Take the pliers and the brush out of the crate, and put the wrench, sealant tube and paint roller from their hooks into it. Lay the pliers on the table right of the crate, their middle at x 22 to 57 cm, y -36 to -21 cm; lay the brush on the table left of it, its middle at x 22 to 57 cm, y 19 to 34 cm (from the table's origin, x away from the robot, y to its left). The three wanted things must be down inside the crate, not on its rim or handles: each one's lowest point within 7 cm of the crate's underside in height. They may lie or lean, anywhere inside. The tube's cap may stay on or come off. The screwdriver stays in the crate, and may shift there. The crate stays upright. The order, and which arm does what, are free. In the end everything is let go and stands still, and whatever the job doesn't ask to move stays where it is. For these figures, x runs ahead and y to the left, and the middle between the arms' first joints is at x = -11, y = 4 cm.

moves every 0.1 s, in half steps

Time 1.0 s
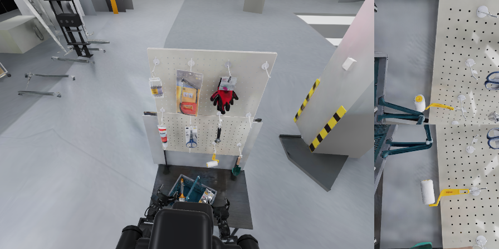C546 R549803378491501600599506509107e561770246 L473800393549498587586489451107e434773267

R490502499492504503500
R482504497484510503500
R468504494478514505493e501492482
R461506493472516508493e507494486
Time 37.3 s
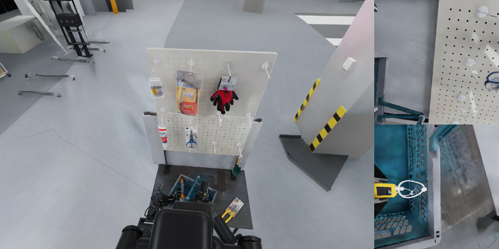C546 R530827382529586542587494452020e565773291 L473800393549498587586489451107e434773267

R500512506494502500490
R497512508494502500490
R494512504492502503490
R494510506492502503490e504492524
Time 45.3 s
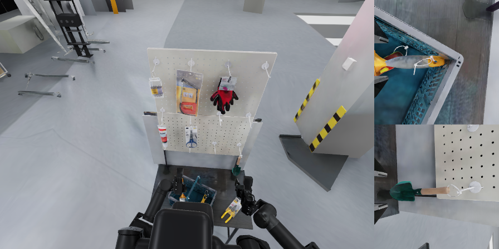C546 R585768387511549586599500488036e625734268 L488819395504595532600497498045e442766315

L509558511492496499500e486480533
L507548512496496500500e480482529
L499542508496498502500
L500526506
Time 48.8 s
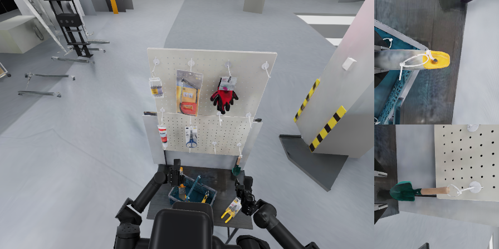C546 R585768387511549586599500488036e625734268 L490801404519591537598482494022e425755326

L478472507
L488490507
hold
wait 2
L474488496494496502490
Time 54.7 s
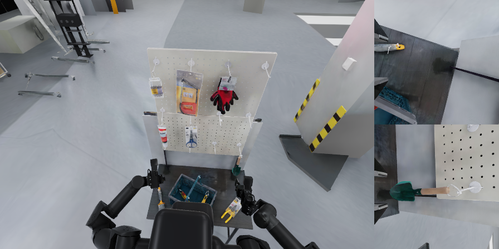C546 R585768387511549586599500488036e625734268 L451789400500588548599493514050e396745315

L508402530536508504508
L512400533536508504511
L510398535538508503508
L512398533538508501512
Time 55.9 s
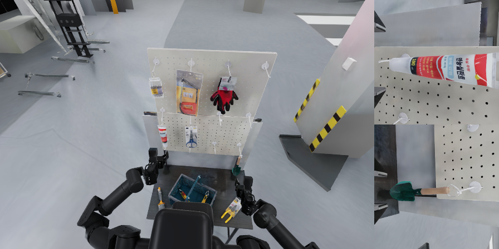C546 R585768387511549586599500488036e625734268 L457731420509527596600497492072e390737316

L510400529538506501500
L514414535534508502500
L515428541528508500500
L509458549516504499500
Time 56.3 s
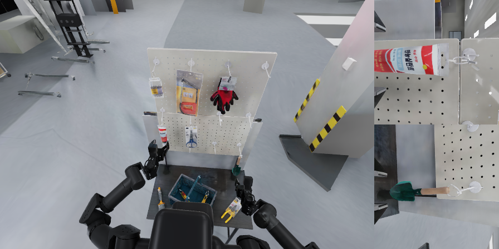C546 R585768387511549586599500488036e625734268 L460715428514506599599500486072e392736320

L507482548
L507494542
L506494532
L504496526
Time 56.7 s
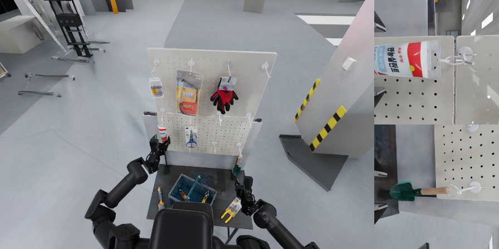C546 R585768387511549586599500488036e625734268 L461713436514504599599500486072e396736324

L503500522
L503500518
L503500516
L501498514
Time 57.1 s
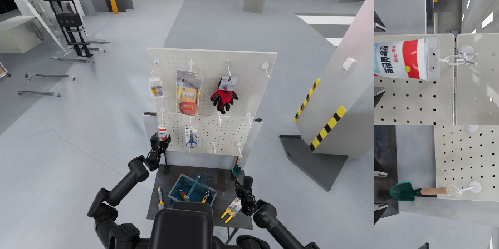C546 R585768387511549586599500488036e625734268 L462714439514504599599500486072e398736327

L501500514
L501500516e514508507
L503500510
hold
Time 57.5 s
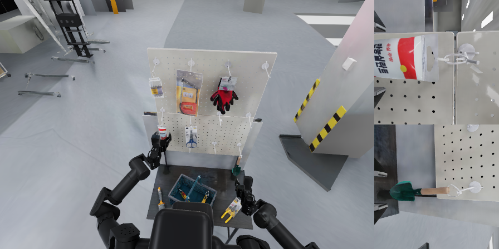C546 R585768387511549586599500488036e625734268 L462713442514504599599500486072e400737328

hold
hold
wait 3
L498500500502500500460
L498500500502500500460
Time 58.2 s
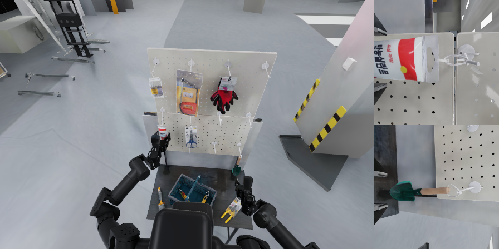C546 R585768387511549586599500488036e625734268 L462713442514504599599500486062e400737328

L500502500500500500460
L500500500500500500460
L500500500500500500460
L500500500500500500460
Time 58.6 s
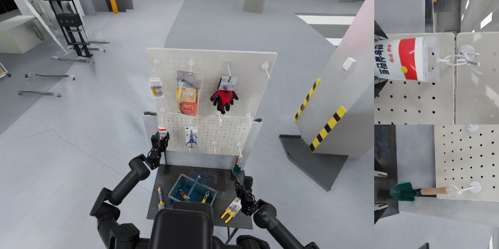C546 R585768387511549586599500488036e625734268 L462713442514503599599500486046e400737328

L500488496
L499478490
L501472478
L500470470
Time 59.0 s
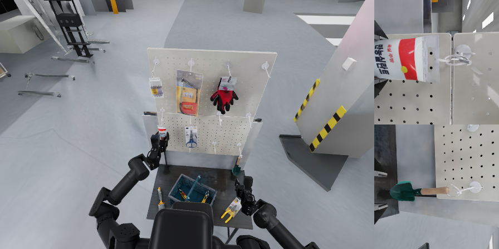C546 R585768387511549586599500488036e625734268 L462711439514504599599500486046e399736327

L498478474
L499488478
L499492480
L501492482
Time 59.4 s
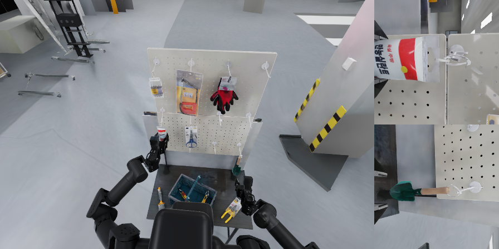C546 R585768387511549586599500488036e625734268 L462709435514504599599500486046e397736326

L499492484
L499492484
L499492484
L499494488
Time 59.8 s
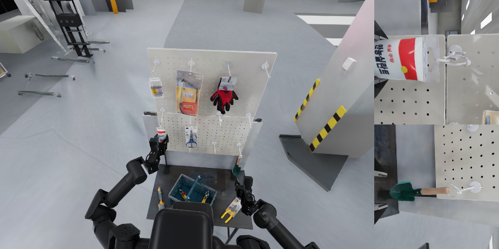C546 R585768387511549586599500488036e625734268 L462709432514504599599500486046e396736325

L500494494
L500496496
L500496498
L500496498
L500494498
L500494498
L500494498
L500494498
L500494498
L498496500
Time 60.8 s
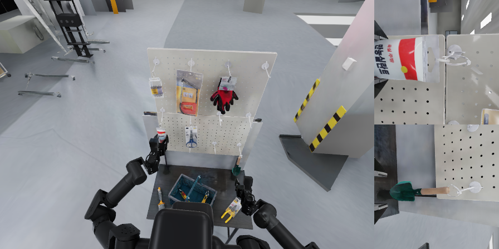C546 R585768387511549586599500488036e625734268 L462708431514504599599500486046e396736324

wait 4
L511526491496502502490
L521552485490504505490
L529572478486506505490
L527574478486508505490
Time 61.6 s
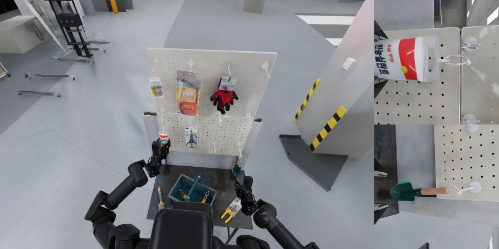C546 R585768387511549586599500488036e625734268 L465715429516509598599501484046e396737323

L526576476486508505490
L517550485490504503490
L519550485490504503490
L523558482490506503490
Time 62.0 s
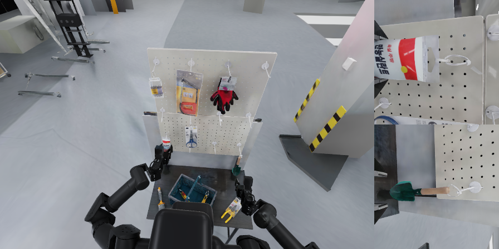C546 R585768387511549586599500488036e625734268 L469728426519517597598502480046e395740321

L530576476486508505490
L521550483490506503490
L521546483492504503490
L525558480490506503490
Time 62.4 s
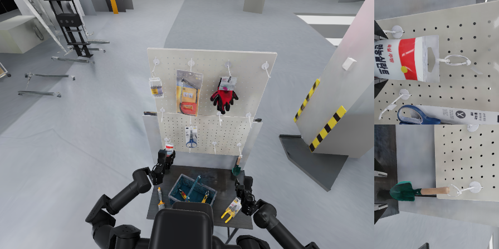C546 R585768387511549586599500488036e625734268 L473738422522524595597503476046e396742319

L530576476486508503490
L519548485490504503490
L517548485490504503490
L521560483488506503490
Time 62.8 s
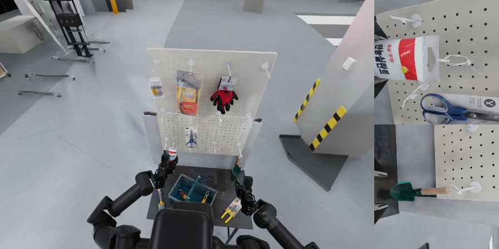C546 R585768387511549586599500488036e625734268 L477748419525531592596503472046e397744318

L526578476486508505490e517526489
L519552485490504505490e513520491
L519550485490504503490
L519558485490504503490
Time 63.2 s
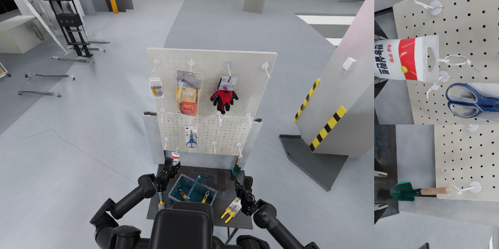C546 R585768387511549586599500488036e625734268 L480758416527537589595504469046e399747317

L527574478486506503490
L519550483490504503490
L517550485490504503490
L519562485488506505490
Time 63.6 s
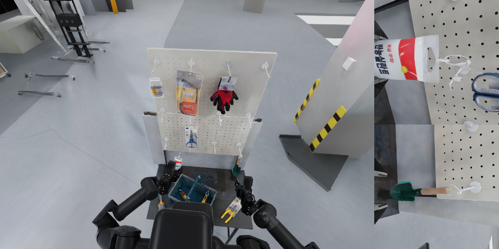C546 R585768387511549586599500488036e625734268 L484770413529544585594503466046e401749316

L525578478484508505490
L515550485490504503490
L515550485490504503490
L517562485488504505490
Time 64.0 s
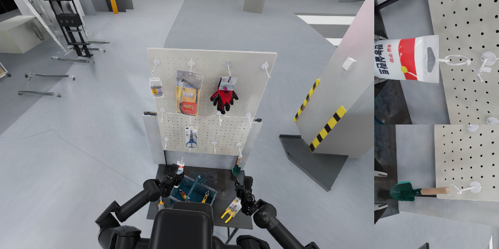C546 R585768387511549586599500488036e625734268 L487779410531550581593503463046e403751316

L521578481484506505490
L515552487490504503490
L511552487490504505490
L513564487486504505490
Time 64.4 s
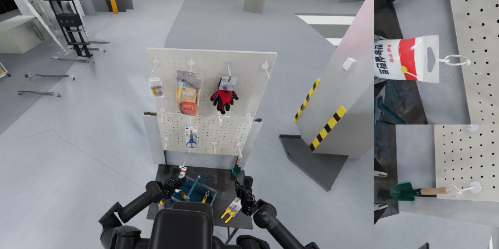C546 R585768387511549586599500488036e625734268 L489791408532557576592503460046e406753316

L517578485484504507490e530520500
L511548491490502505490e522516499
L511550489488502503490
L509562491486504505490
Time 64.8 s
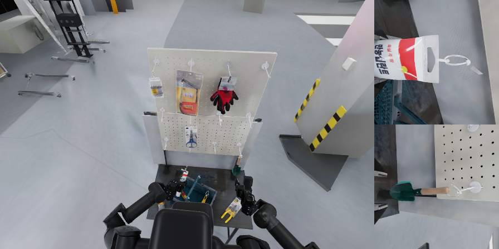C546 R585768387511549586599500488036e625734268 L492804406531565569591502458046e411756316

L513576489484506507490
L512548493490504505490
L510546493490502503490
L510552493490502505490
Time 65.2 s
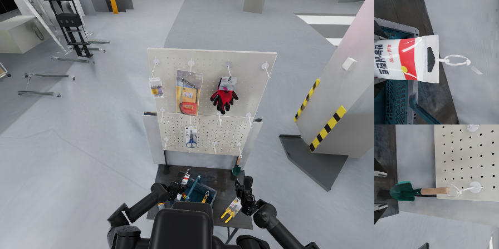C546 R585768387511549586599500488036e625734268 L493815404530572563590501456046e415757318

L509556489488504505490
L511544491490504505490
L506530498494502502490
L508526495494502502490
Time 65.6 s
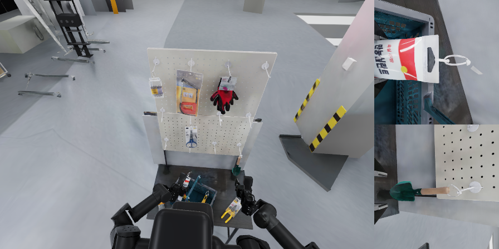C546 R585768387511549586599500488036e625734268 L494823403530576558589501454046e418758319

L506524496
L508520495496502502490
L506518496
L504516498496502502490
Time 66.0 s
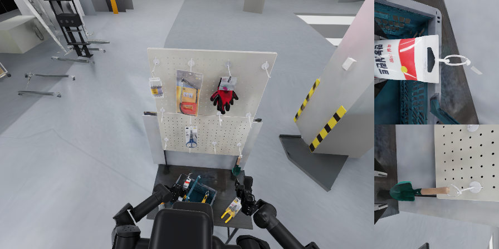C546 R585768387511549586599500488036e625734268 L495827403529577556589501454046e420758320

L504516498
L506514498496502500490
L506512496
L504506498498500500517
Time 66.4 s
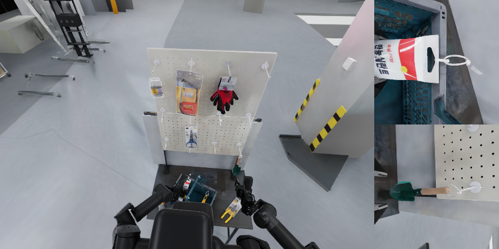C546 R585768387511549586599500488036e625734268 L495829402529579555588500453046e421758321

L504504498498500500517
L502504498498500500515
L500502498500500502505
hold
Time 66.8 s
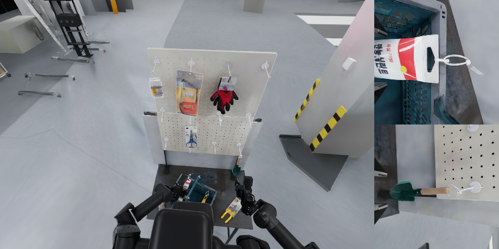C546 R585768387511549586599500488036e625734268 L495830403528579554588500453061e422758321

L502502496
L504502496
L502504496
L502504496
L502504496
L502504496
L502504496
L502502496
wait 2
L495478490
L489456481
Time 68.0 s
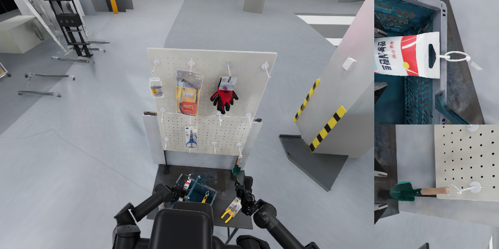C546 R585768387511549586599500488036e625734268 L495827401528579554588501453061e420758320

L481434485506498498500
L479428489510496495500
L473416490514496493500
L465406490518494493500
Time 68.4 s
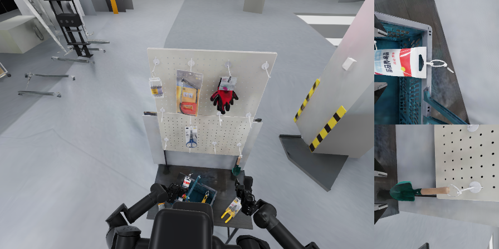C546 R585768387511549586599500488036e625734268 L492814399529575559589501455061e413757317

L451404493518492493500
L447406493517492491500
L438410498518490493500
L432416499516490493500e443476458
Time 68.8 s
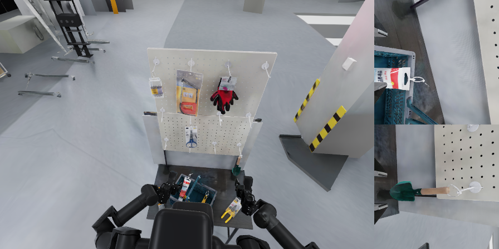C546 R585768387511549586599500488036e625734268 L480793398529564571592501461061e399751309

L428418499516492493500e443470456
L428418499516492493500
L428420497516490495500
L428422499514490495500
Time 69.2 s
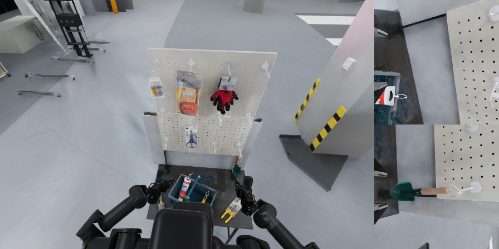C546 R585768387511549586599500488036e625734268 L466776398527555579594501467061e388744301

L442438498512494495500
L454450499510496497500
L476476496
L492492499
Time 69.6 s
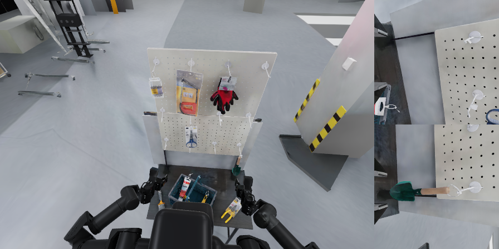C546 R585768387511549586599500488036e625734268 L458768398525550583595501470061e382737297

hold
hold
hold
hold
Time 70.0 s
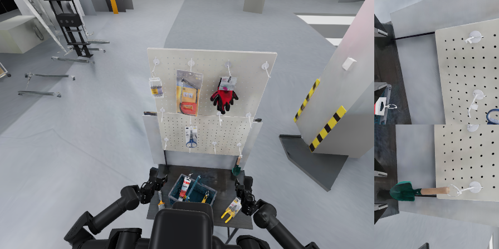C546 R585768387511549586599500488036e625734268 L458768398525550583595501470061e382737297

hold
hold
hold
hold
